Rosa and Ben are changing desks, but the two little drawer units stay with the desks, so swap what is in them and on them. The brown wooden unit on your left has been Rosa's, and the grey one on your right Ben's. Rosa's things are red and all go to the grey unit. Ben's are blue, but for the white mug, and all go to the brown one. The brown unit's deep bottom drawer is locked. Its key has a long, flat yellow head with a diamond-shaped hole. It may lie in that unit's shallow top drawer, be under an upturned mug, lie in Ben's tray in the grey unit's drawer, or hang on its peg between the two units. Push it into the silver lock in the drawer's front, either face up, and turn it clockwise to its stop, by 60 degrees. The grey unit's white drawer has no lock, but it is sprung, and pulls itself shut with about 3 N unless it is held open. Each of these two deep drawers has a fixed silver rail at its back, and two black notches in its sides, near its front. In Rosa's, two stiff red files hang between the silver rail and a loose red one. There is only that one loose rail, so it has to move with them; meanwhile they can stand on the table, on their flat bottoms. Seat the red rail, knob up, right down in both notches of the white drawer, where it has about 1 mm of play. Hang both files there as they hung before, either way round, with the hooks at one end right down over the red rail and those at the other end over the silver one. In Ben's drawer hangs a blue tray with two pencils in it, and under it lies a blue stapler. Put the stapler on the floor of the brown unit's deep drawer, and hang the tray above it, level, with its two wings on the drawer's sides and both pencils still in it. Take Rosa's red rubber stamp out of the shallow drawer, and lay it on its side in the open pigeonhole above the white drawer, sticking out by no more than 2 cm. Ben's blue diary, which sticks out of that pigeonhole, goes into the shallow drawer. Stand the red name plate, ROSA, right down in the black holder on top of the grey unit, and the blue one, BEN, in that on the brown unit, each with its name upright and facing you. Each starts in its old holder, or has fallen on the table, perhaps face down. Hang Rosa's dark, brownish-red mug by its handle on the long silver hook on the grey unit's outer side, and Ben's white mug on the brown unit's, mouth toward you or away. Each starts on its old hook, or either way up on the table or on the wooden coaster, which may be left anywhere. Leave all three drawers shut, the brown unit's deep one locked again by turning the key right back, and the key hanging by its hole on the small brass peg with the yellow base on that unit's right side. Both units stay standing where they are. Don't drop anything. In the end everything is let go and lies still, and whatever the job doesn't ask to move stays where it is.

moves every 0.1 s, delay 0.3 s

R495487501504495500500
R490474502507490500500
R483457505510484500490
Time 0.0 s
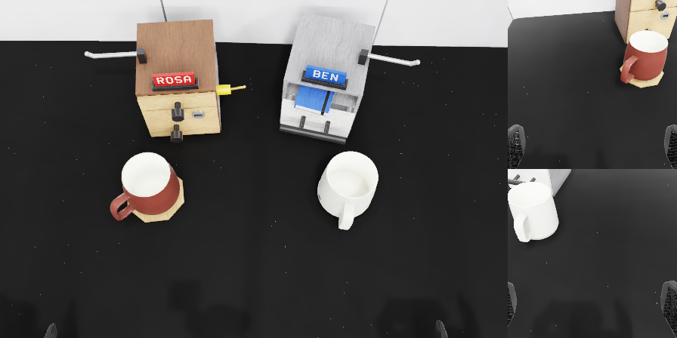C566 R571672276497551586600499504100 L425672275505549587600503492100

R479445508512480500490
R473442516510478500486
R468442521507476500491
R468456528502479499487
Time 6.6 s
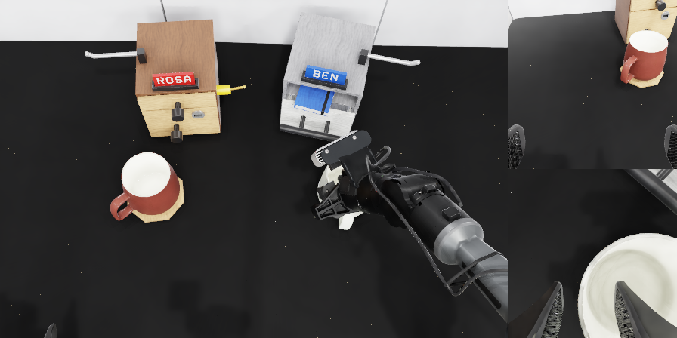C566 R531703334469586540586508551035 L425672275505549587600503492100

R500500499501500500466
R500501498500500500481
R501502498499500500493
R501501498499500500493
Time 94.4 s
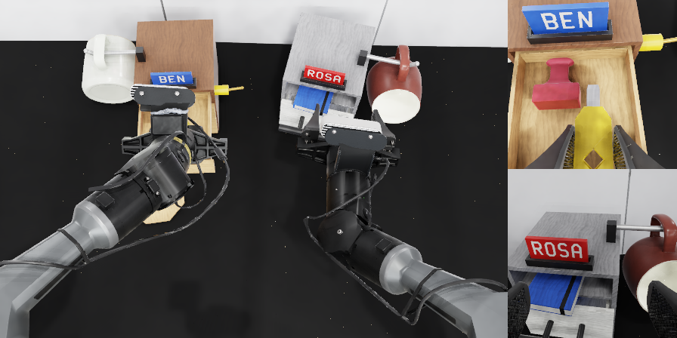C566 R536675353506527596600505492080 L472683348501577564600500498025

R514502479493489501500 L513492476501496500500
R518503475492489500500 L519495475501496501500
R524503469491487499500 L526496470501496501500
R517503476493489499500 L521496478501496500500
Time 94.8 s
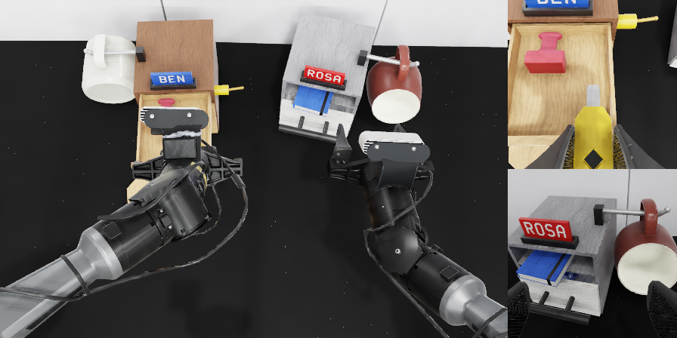C566 R543675345493534594599511504080 L478679337500577564600498502025

R517503475492491498500 L520505485501495500500
R521505473494492498500 L521515489501494500500
R515504480495493498500 L516512493501496501500
R505504489497495500500 L510505497
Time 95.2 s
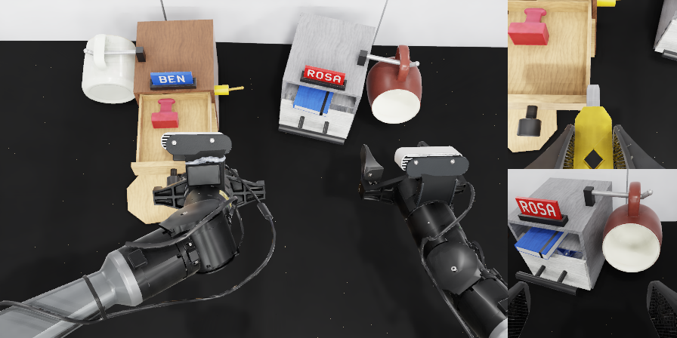C566 R551674337483541590598513512080 L485679329498577564600498505025

R498503496498497500500 L503497501
R497502498 L502494502
R498502499 L502495502
R498501499 L502495502
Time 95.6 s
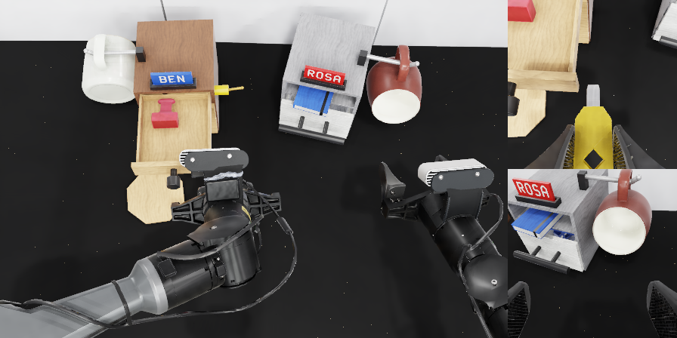C566 R556675332479544587598512517080 L489684326495578563600499509025

R498501500 L501496501
L501498500
hold
hold
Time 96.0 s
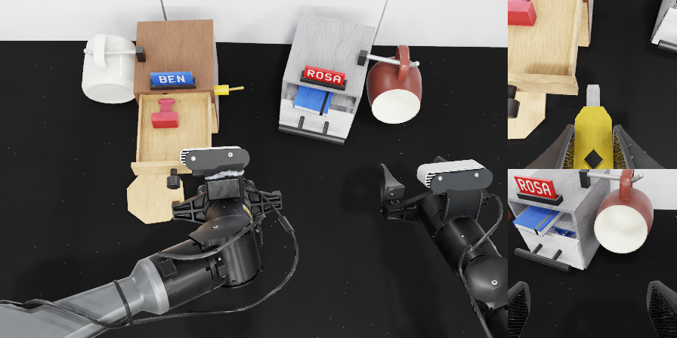C566 R556675331479545587598512518080 L490683327495577564600499509025

hold
hold
L503512504500498499500
L507524508500497499500
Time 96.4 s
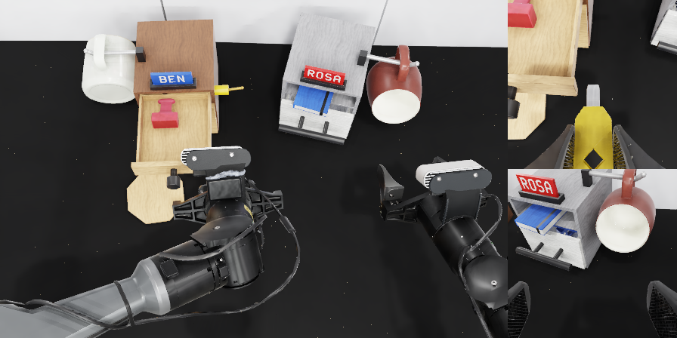C566 R556675331478545587598512518080 L490683327495577564600499509025

L509536510500496499500
L510543510500496499500
L508542509500496499500
L506540508500496500500
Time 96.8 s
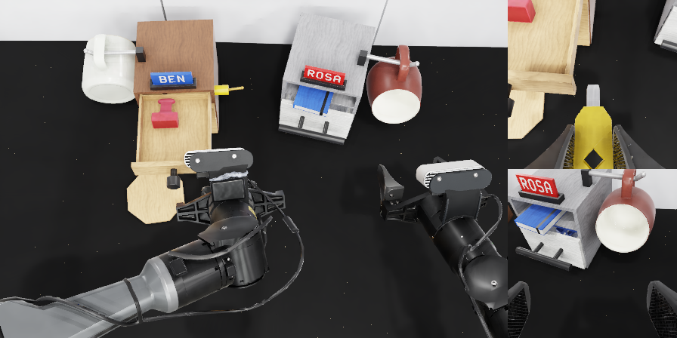C566 R556675331478545587598512518080 L491687328493577564599499512025

L504536507500496500500
L503531505500497499500
L502527504
L501521503500498499500
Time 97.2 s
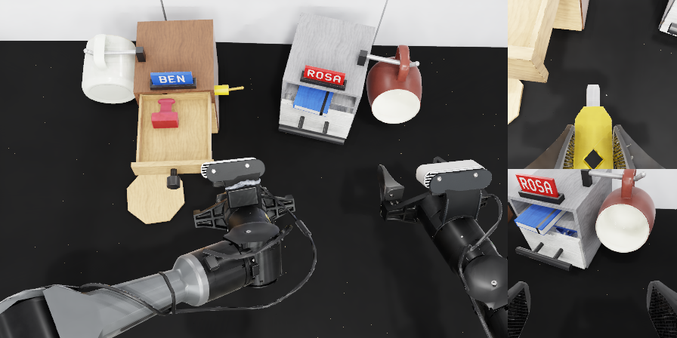C566 R556675331478545587598512518080 L494700330490576564599499516025

L500517503
L499515502
L499514502
L498513502499499500500
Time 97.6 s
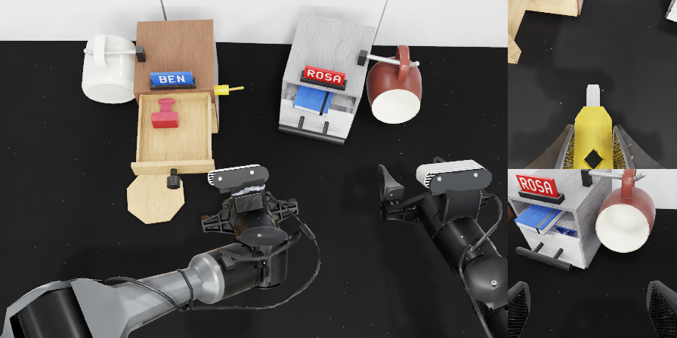C566 R556675331478545587598512518080 L496707331489576564598498519025

L498513502
L498513501
L499511501
L498508501
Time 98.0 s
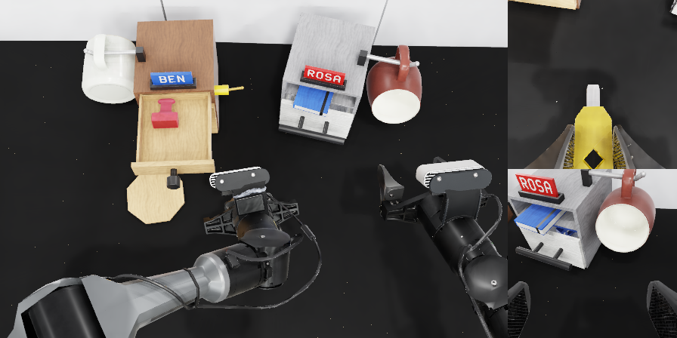C566 R556676331478545586598512518080 L496711332488576564598498520025

L497505501
L497504501
L497504500
L497504500
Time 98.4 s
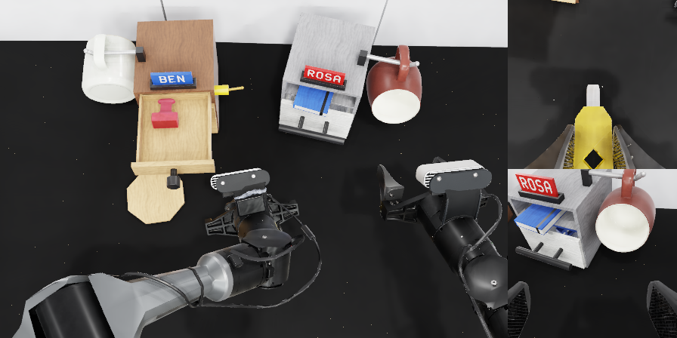C566 R556676331478545586598512518080 L496713332488576564598498521025

L498503500
L498502500
hold
hold
hold
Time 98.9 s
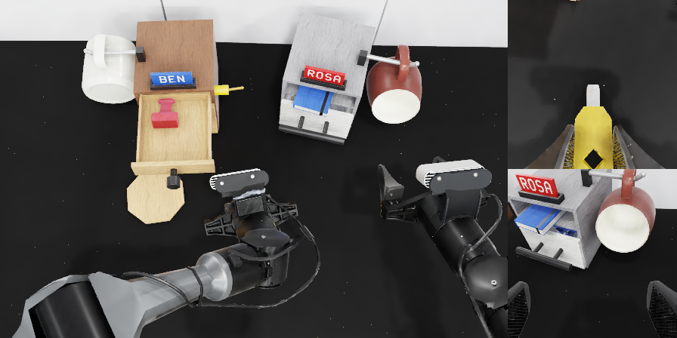C566 R556675331478545587598512518080 L496714332488576564598498521025

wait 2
L501504500
L501508501499499500500
L501511501
L501509501
L501507501
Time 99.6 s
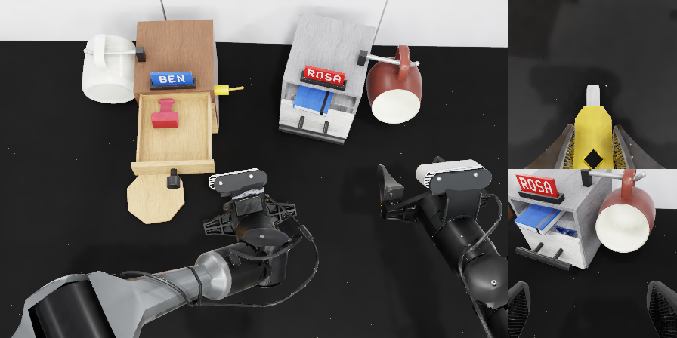C566 R556675331478545587598512518080 L495715332488576563598498521025

L501507501499500499500
L501507501
L501507501
L500507500
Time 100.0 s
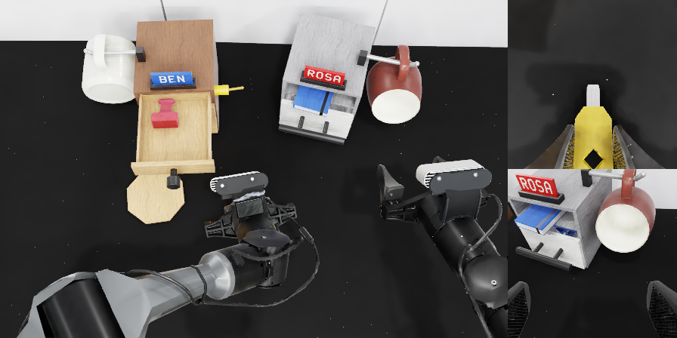C566 R556675331478545587598512518080 L496718332488577562598499521025

L500505500
L500503500
hold
hold
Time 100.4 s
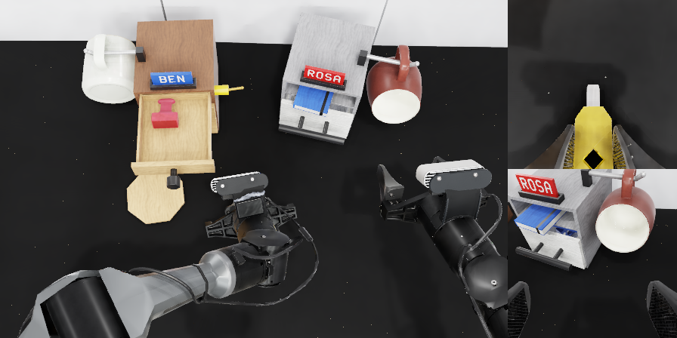C566 R556675331478545587598512518080 L496719333488578562598498521025

L500501500499500500517
L500501500499500500517
L500501500499500500511
hold
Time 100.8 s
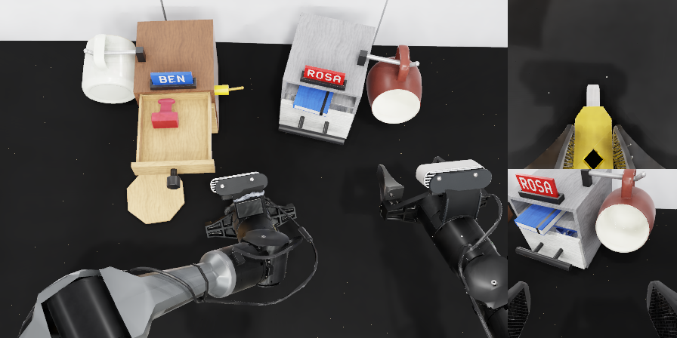C566 R556675331478545587598512518080 L496720333488578562598498521028

hold
hold
hold
hold
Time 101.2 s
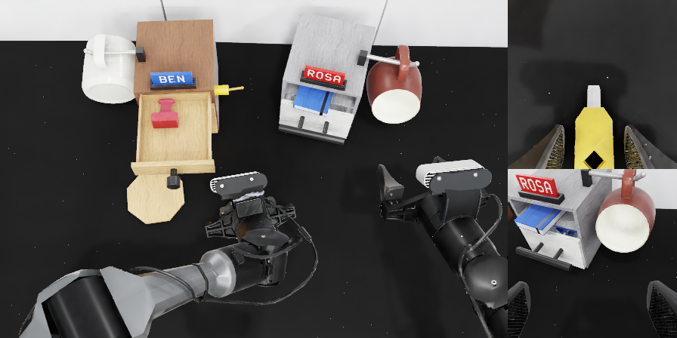C566 R556675331478545587598512518080 L495720333488578562598498521042

hold
hold
R491494507497498504500 L502489491
R482488514494497509500 L504478482
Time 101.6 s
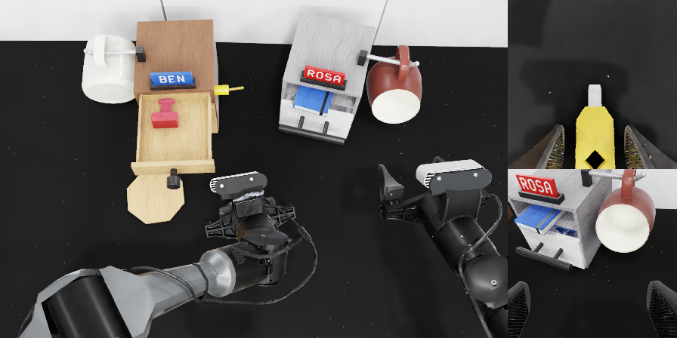C566 R556675331478545587598512518080 L495720333488578561598499521042

R475485519491496511500 L493470478497503502500
R480491514491497507500 L491476484497503502500
R478492515489498506500 L479478487494505504500
R478494514489497505500 L477483488493504505500
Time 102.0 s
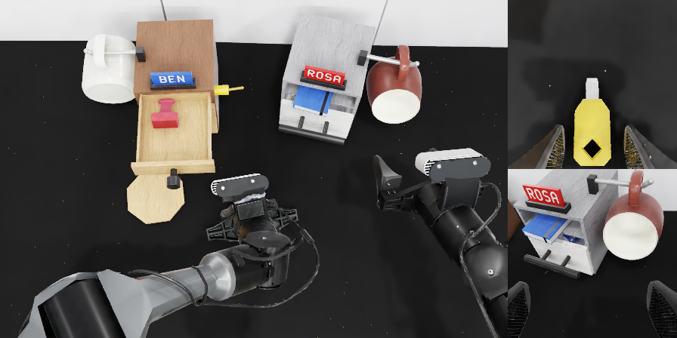C566 R553673335474546585596518520080 L496717330489579561598498521042

R474495517487498505500 L468482488490507505500
R471496519486499503500 L461481489489509505500
R470498519485500503500 L458481489488510504500
R473502518487503499495 L459481489489511502500
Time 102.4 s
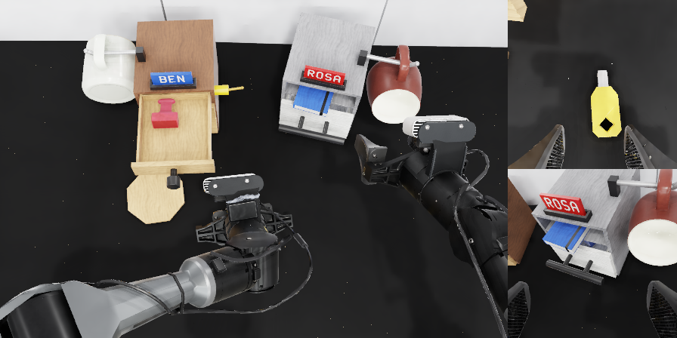C566 R546670341469554578594527519080 L493710326491582556599500515042

R475506516488506497495 L461481489490512500500
R477507515490509495500 L460481488491512499500
R484506511493507496500 L471487491494509499500
R487507509495508495500 L472486491496509498500
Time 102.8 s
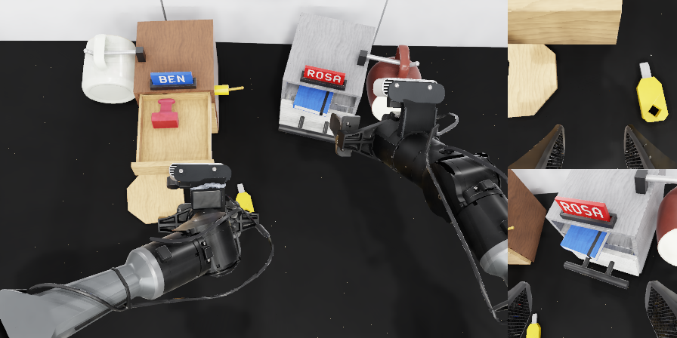C566 R537670348469565569594531514077 L480703323493588546600505505042

R486509509496509494500 L469485491497509496500
R485511510496511493500 L464482489497511495500
R488508508497509494500 L472486492498508496500
R490509507499509494500 L473486492501508496500
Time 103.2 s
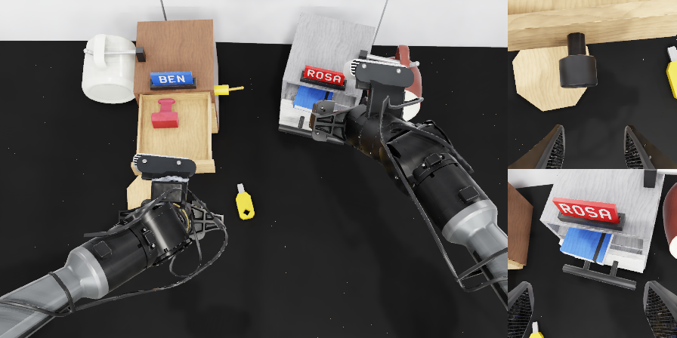C566 R532673352479573565597526502076 L469698320499592540600503495042

R490510507500510493500 L470485491504507496500
R488513508500512493500 L465482490505507495500
R491510506500509494500 L474486493504505496500
R492509505501509494495 L473486493506505497500
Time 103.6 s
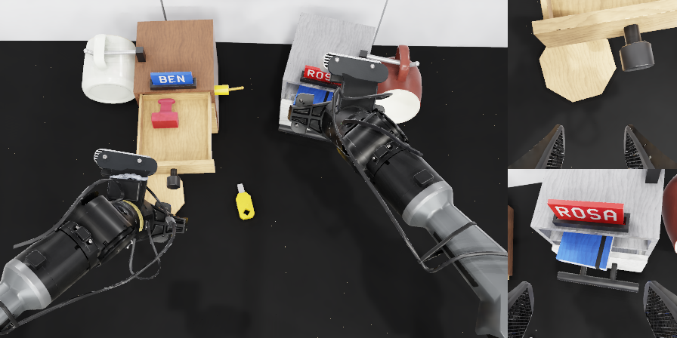C566 R528676355492576564598518491076 L459692318507592538599498486042

R492510505502509494495 L470486492508504497500
R491511506502511493500 L464483491510504497500
R493509504502509494500 L473487493508504497500
R495506502502507495500 L473488494509503498500
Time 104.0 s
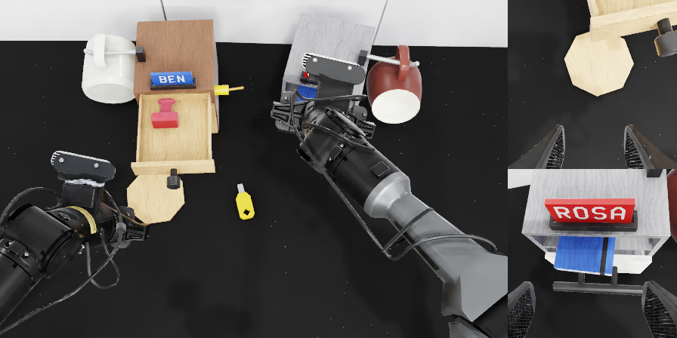C566 R525681358505576565597511480072 L448686315513589543598495481042

R496504501503505496500 L473489494509502499500
R496503501503504496500 L472489494510501500500
R496503501503504497500 L476491494509501500500
R497501500502503497500 L483493496507501500500
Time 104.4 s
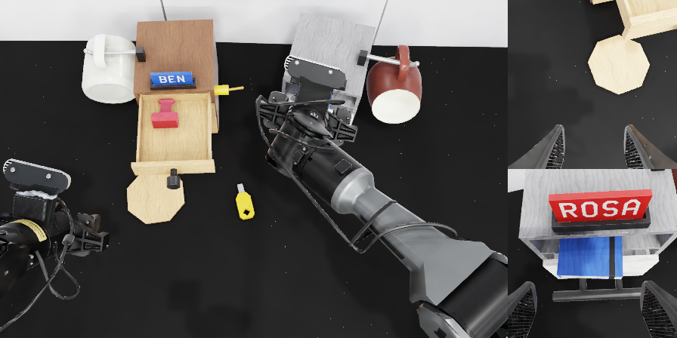C566 R523684359516574565596505471071 L438682313517585550597494478042

R498499499 L487496496505500500500
R499498499 L489498497505500501500
R499498498 L489499497504499501500
R498498498 L491499497504499501500
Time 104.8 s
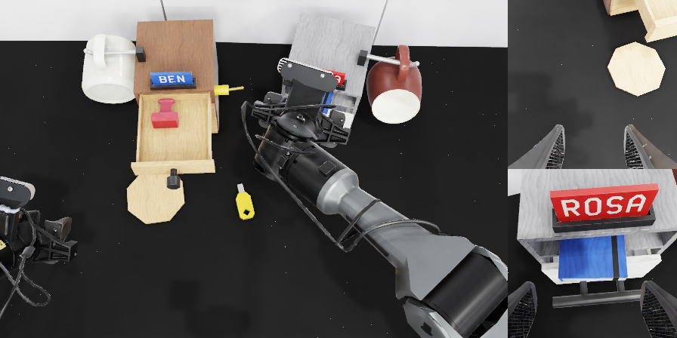C566 R522686360521572566594503467071 L430678311517580557597497477042

R499498498 L492499498503499500500
L492499498503499500500
L492499498503499500500
L494500498
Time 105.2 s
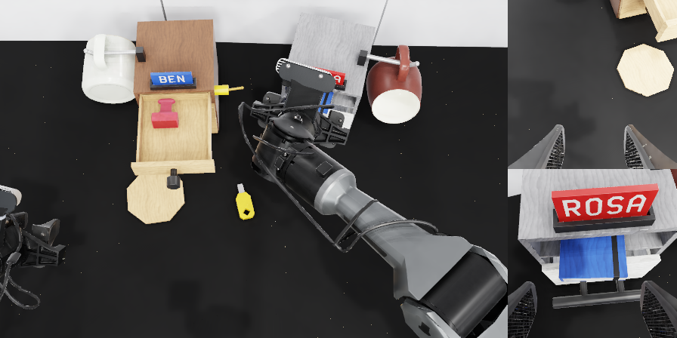C566 R522686360521572567594503467071 L426678311515578560597498477042

L497501498
L500501498
L501502498
L501502498
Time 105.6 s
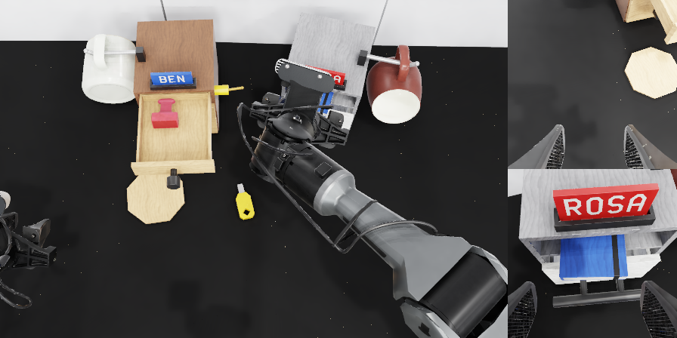C566 R522686360522571567594502467071 L423677310514577563598500479042

L501502498
L501501498
hold
hold
